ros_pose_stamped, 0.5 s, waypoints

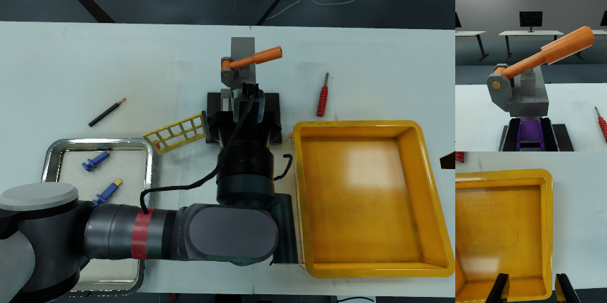R 249 -394 204, 6 -4 -100, -3 -100 4, 48. L 359 -15 204, 98 0 -18, 0 -100 0, 20. Camera 139 14 612, 29 0 -96, 1 -100 1
right_pose: {position: {x: 0.2490, y: -0.3937, z: 0.2037}, orientation: {x: 0.999, y: -0.012, z: 0.033, w: 0.021}}
right_gripper: {position: 0.0480}
left_pose: {position: {x: 0.3595, y: -0.0153, z: 0.2042}, orientation: {x: 0.767, y: 0.001, z: 0.641, w: 0.000}}
left_gripper: {position: 0.0196}

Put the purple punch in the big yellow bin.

left_pose: {position: {x: 0.3552, y: -0.0143, z: 0.2468}, orientation: {x: 0.767, y: 0.003, z: 0.642, w: 0.001}}
left_gripper: {position: 0.0000}
